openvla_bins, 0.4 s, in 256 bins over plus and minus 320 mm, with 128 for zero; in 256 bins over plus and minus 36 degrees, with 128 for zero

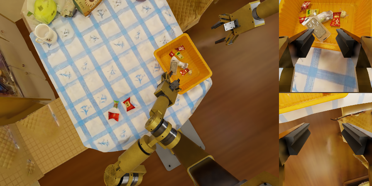R 362 -276 751, -14 -5 99, -29 -95 -9, 59. L 176 -81 811, 35 -47 81, 67 73 13, 41. Camera 908, 0 -5 -100

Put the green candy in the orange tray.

128 128 128 128 128 128 168 118 133 121 113 125 107 132
